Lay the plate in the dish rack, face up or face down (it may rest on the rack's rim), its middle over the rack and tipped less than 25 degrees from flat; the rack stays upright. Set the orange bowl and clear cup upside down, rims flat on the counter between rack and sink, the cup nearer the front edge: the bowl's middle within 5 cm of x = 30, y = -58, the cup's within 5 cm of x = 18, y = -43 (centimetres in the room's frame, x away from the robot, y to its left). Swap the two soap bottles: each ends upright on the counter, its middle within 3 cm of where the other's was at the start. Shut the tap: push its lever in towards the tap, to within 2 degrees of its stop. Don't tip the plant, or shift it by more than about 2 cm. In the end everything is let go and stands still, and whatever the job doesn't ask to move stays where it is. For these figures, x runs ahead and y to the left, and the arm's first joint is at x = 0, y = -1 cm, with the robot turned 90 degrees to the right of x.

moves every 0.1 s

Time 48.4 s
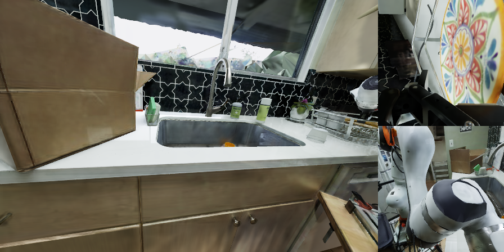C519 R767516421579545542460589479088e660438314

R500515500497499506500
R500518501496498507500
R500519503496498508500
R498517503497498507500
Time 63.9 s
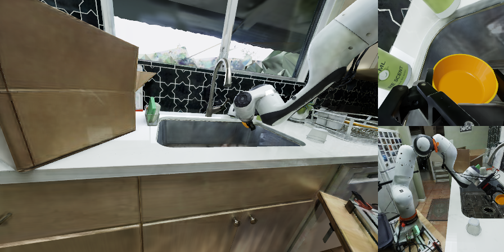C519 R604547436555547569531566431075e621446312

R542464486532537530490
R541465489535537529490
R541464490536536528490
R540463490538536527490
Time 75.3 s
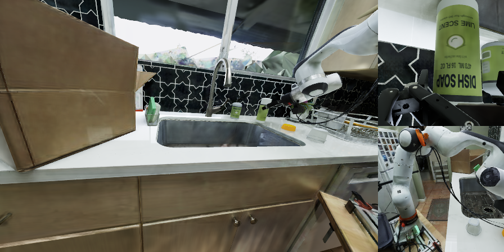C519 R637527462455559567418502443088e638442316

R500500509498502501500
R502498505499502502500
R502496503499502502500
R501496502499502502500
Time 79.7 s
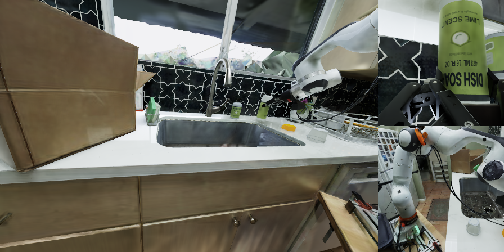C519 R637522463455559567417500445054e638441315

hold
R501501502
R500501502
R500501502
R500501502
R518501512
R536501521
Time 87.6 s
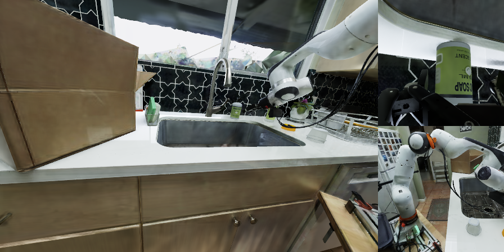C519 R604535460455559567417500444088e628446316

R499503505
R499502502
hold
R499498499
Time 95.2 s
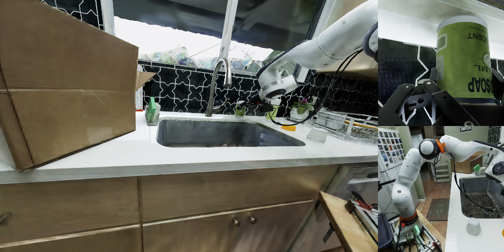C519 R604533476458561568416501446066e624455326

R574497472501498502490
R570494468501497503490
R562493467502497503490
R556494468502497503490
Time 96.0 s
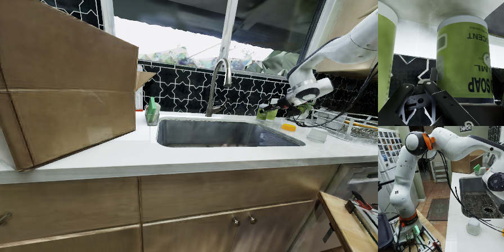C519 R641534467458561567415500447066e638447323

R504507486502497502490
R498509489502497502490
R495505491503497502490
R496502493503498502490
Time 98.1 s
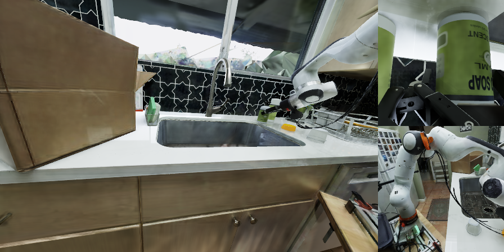C519 R641535464455558568417500445085e639445322

R501503501499500500507
R500504500
R500504500
R499504500
R499504500
R500504500
R500504500
R501504501
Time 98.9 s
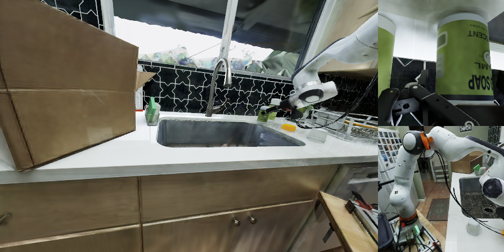C519 R641536464455559567417500445088e640445322

R501503501
hold
R507499491
R514498481
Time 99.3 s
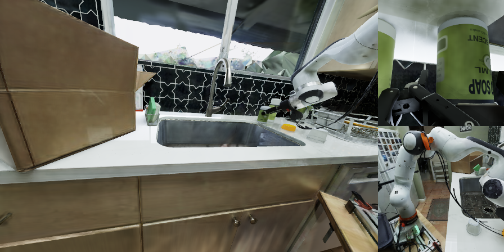C519 R642537464455559567417500445088e640445322

R522496469
R528492459
R535484458
R539478460503498501500
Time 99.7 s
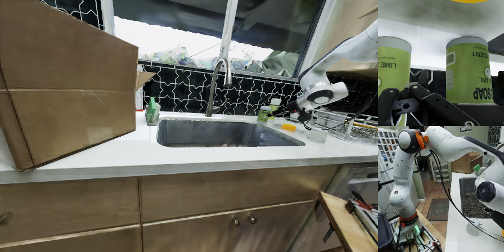C519 R651537457457561567415499447088e643442319

R544473473503497501500
R548472486503497501500
R548473504503497500500
R547475518
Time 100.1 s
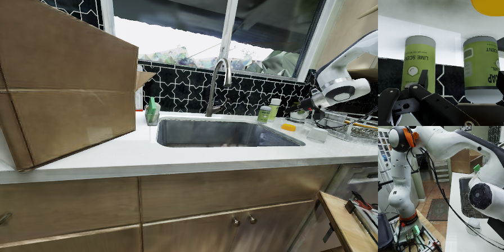C519 R666530453455559567417499445088e650440316

R542479532
R538484542
R525493535
R513500526
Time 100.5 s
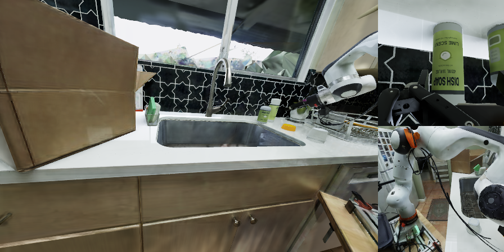C519 R677525461454558567417499444088e652443321

R504503516
R500501510
R500497507
R500496505
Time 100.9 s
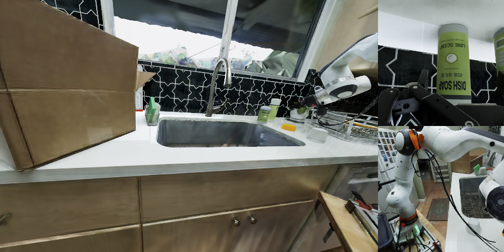C519 R677526464455559567417500444088e651445324

R501496502
R501498500
hold
hold
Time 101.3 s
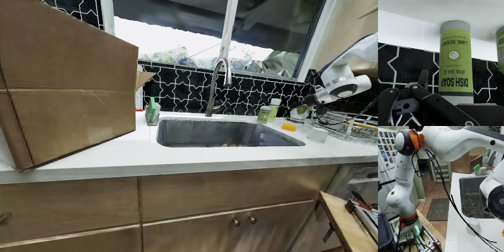C519 R678525464455559567417500444088e651445325

hold
R498501499
hold
hold
hold
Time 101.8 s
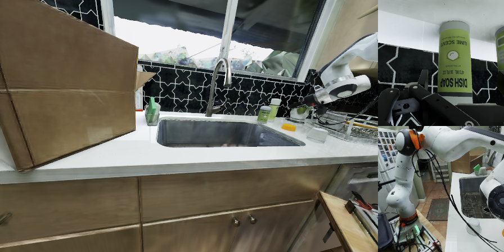C519 R677525464455559567417500444088e650446325

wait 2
R492502512
R483503525
R477504536
R474504544
R477504545
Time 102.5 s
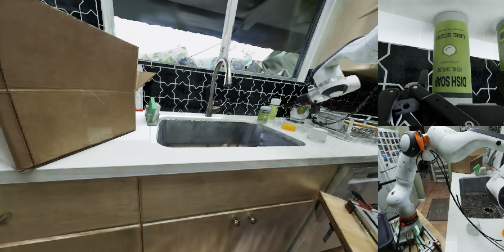C519 R670526471453560565418499443088e648449328

R481504543
R491502533501503499500
R498500524502503500500
R503498516502503500500
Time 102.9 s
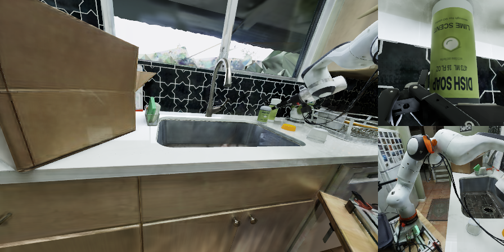C519 R665528477454561565418499443088e646453333

R505497512503503500500
R505496510503503500500
R505496509502503500500
R504498508
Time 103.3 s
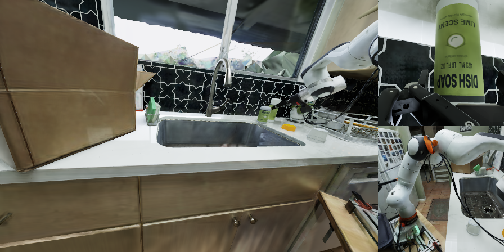C519 R666527479455560566417500444088e646454333

R502499506
R501500504
hold
hold
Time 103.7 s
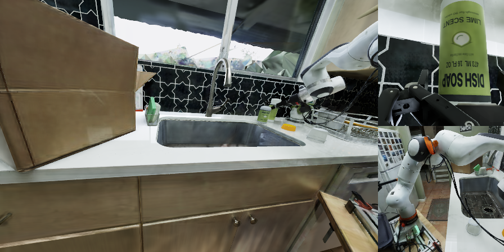C519 R667527480456559567417500445088e647454334

hold
hold
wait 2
R500500498500499500460
R500500498500499500460
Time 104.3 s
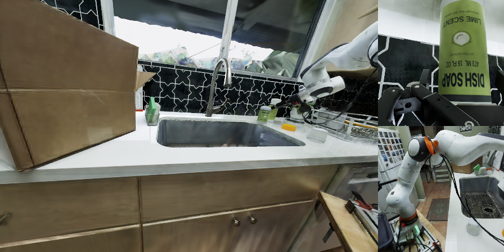C519 R667527480456559567417500445080e647454334

R500500498500499500460
R500500498500499500460
R500500498500499500460
R499501498500499500460
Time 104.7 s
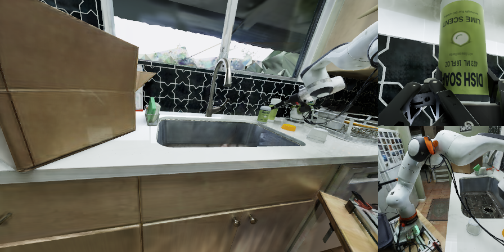C519 R667526480456559567416500445055e647454334

R499501498500499500460
R499501498500499500460
R499501498500499500460
R499501498
R499501498
R499501498
R499501498
R499501498
R499501498
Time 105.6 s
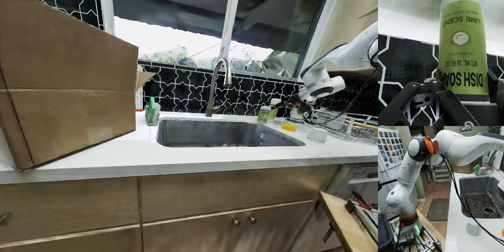C519 R667526480456559567417500445054e647454334

R499501498
R499501498
R499492498
R499483499
R499483499
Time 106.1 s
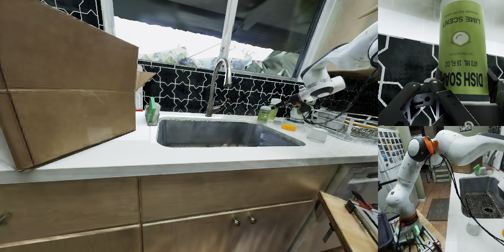C519 R667526480455559567417500444054e647454334

R499483499
R500483499
R500483499
R501484500
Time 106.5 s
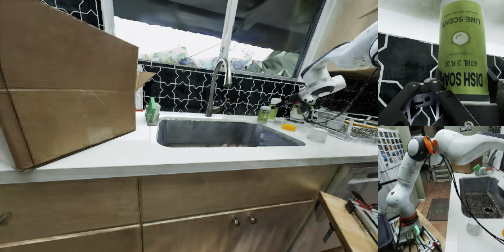C519 R667525480455560566418501443054e647454334

R500486500
R499491501
R499497501
R499502501
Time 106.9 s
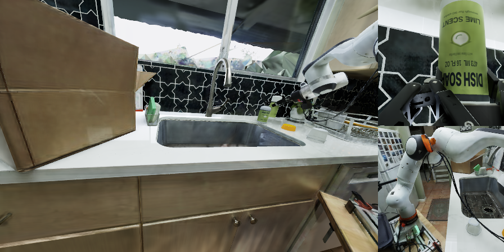C519 R667521480455559567417500444054e648452332

R500504501
R501504501
R501504501
R501504501
R501503501
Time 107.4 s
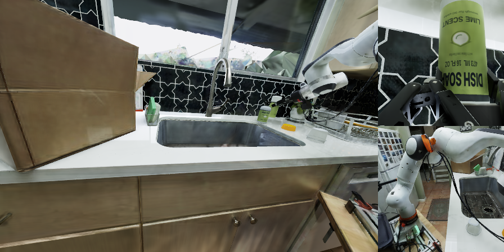C519 R666522480455559567417499444054e647452332

R501503501
R501502502
R501501502
R501500502
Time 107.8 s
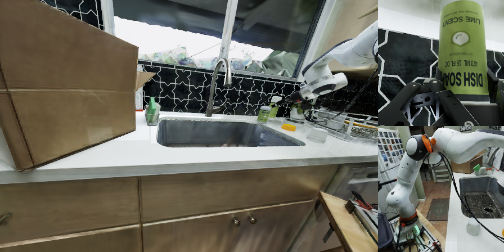C519 R666522480455559567417499444054e647453333

R501499502
R501499502
R501499502
R501499502
R500499502
R500499502
R500499502
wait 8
R498494479500501501490
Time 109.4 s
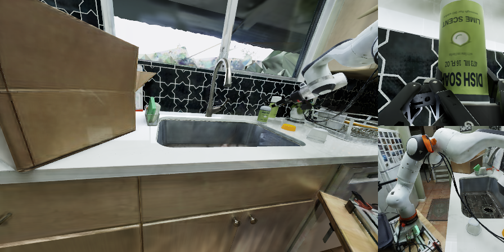C519 R667522480455559567417500444054e647452332

R496488458
R491483437500502501490
R486478420
R475478412501500502490
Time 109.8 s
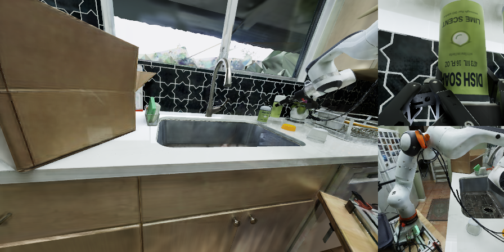C519 R668519471460560569414502449054e647445323

R467481409501499503490
R454488411500498503490
R445493415500497503490
R437497424500497503490
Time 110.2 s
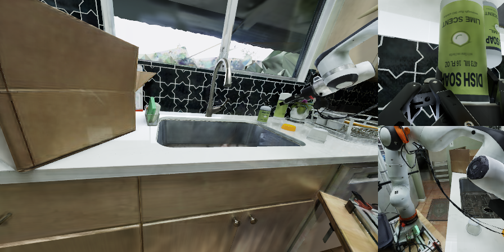C519 R659515452462560571412501452054e652434305

R432498432500496502490
R432499449500496502490
R434500465501497501490
R438501490
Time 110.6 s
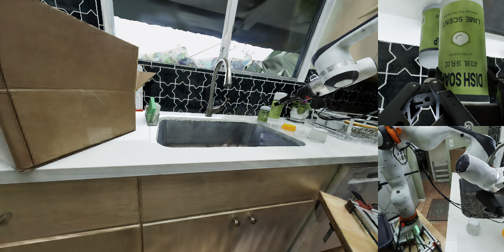C519 R641515441461560570413500451054e655431295

R441504510
R443506528
R445508543
R445510553501501499490
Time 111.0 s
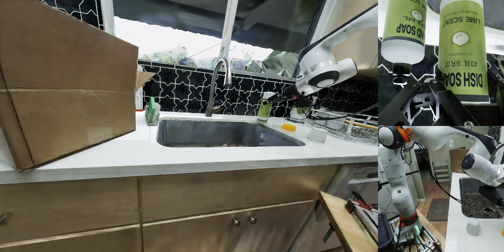C519 R625516446459559570414500450054e648433300

R443512558
R442513559
R442513560
R445511557500502500490
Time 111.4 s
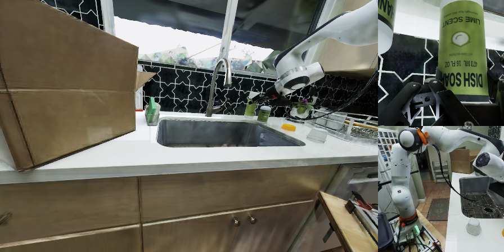C519 R609519461460559570413500450054e635440312

R448510555
R456510548
R463509541
R474510531
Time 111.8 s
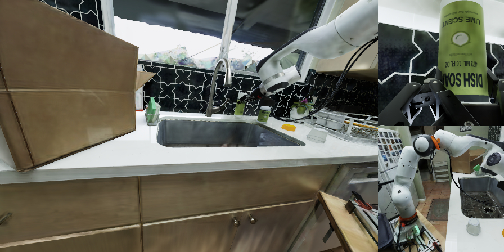C519 R597522473461559570413500451054e626450321

R482510523500501500490
R490512515
R496513510
R499509507
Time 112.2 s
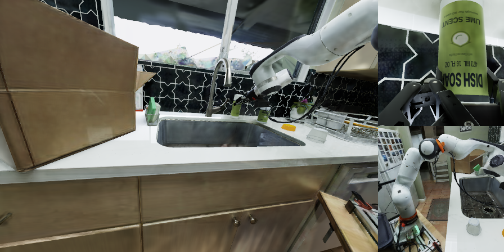C519 R593526477461560570413501451054e622455325

R500504505
R500501503
R500502502
R499501502
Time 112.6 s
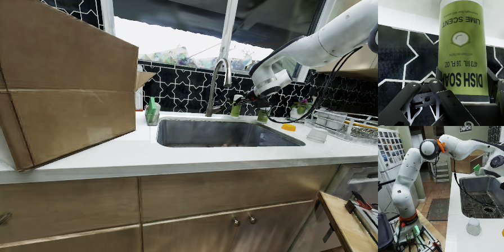C519 R593526478462560571413501451054e622456325

R499501502
R500501501
hold
hold
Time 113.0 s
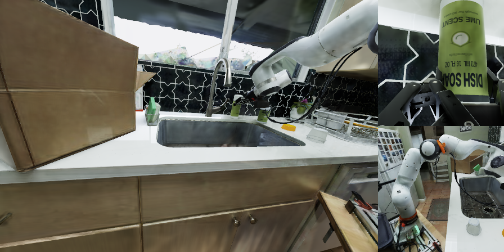C519 R593526478461559571412500452054e623456326

hold
hold
hold
R499501499500500500534
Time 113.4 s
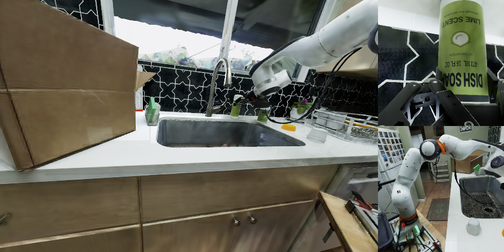C519 R593526478461559571412500452054e623456326

R499501499500500500534
R499501499500500500534
R500502499500500500526
R501505498499500499517
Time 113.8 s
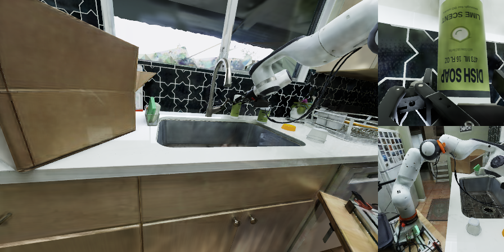C519 R593525479461558571412500452084e623456326

R501505498499500499508
R501505498
R501505498
R501504498
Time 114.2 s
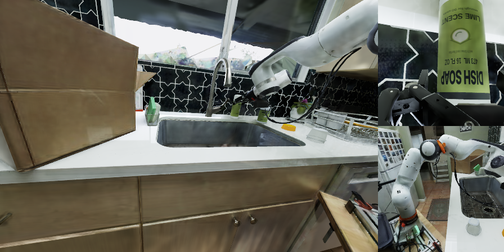C519 R593526478461558571412500452088e623456326

R501503498
R501502498
R501501498
hold
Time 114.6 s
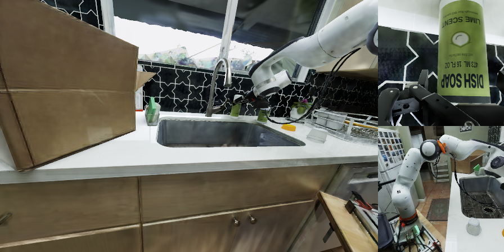C519 R593527478461559571412500452088e623456326

hold
hold
R505499489
R510498480
R515496469
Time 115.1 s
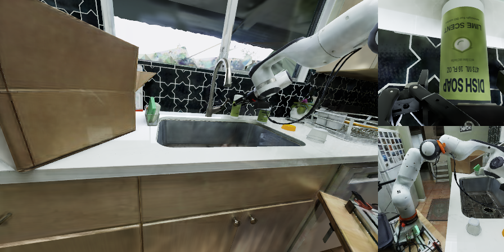C519 R595528477463560571412501453088e623455325

R518493460
R520490452
R522488447501498503500
R515489456501498503500
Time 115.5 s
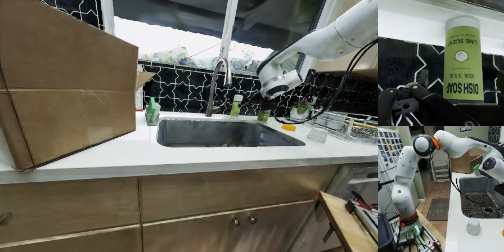C519 R601528467464560571411502454088e627448319

R507490468500498503500
R501492480500498502500
R497494488
R497497493
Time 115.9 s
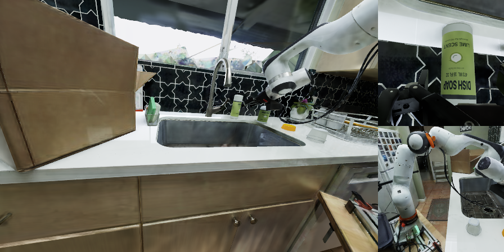C519 R603526462462560571412500453088e630444315

R497497495
R499496496
R500495498
R500496499
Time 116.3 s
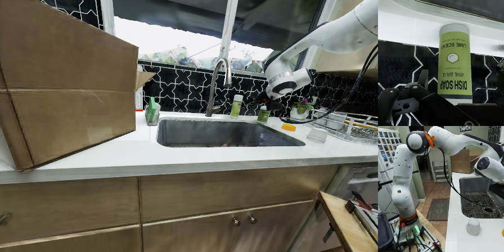C519 R602526461462560570412500452088e631443315

R500497500
hold
hold
hold
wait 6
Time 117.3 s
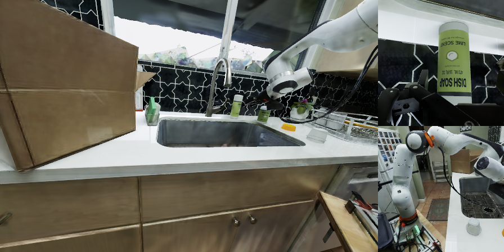C519 R602525461461559571412500452088e631443314

R500501501500500500460
R500501501500500500460
R500501501500500500460
R500501501500500500460
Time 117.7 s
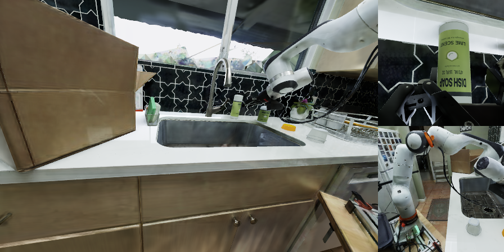C519 R602525461461559571412500452061e631443314

R500501501500500500460
R500501501500500500460
R500501501500500500460
R500501501500500500463
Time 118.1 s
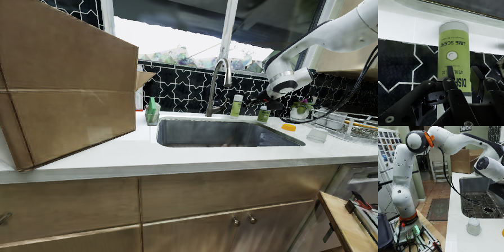C519 R602525461461559571412500452023e631443314

R500501501500500500472
R500501501500500500482
R500500501501500500491
R500500501
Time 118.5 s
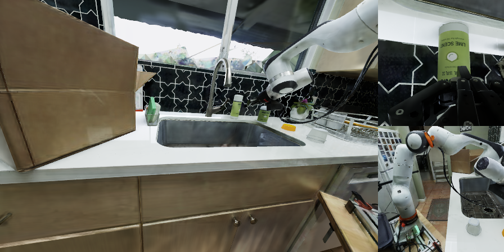C519 R602525460461559571412500452000e631443314

hold
hold
R500499502
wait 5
R489492500498499499500
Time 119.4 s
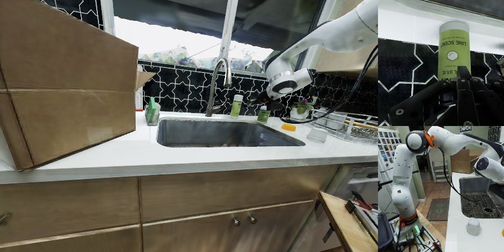C519 R602525461461559571412500452000e631443314

R478483500497497498500
R468476499495496498500
R461472497495497498500
R459471494494497499500
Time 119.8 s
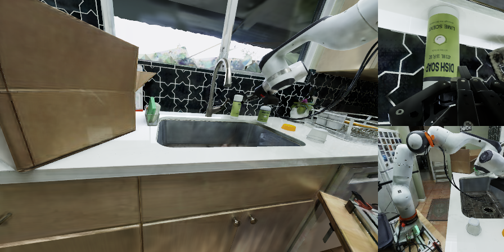C519 R594519462460561568415502448000e630443314

R460471493494497499500
R463471492493497498500
R465472492493497498500
R477481493493498499500
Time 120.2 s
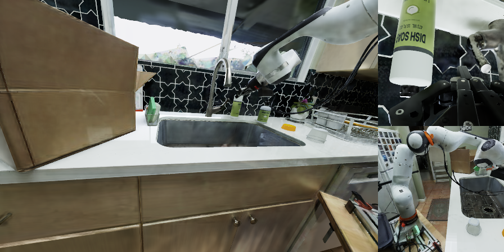C519 R582510461459564565417502445000e628443312

R488491494495500500500
R498499495495501500500
R502503495495501499500
R502504495496501499500
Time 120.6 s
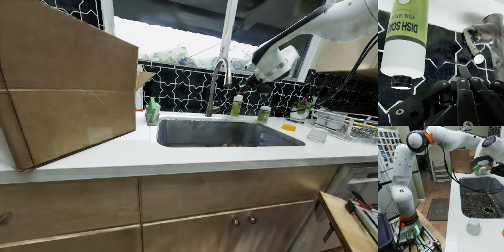C519 R580508461458565564417501444000e627443311

R501503495496501499500
R500503495497501500500
R500503496
R501503497
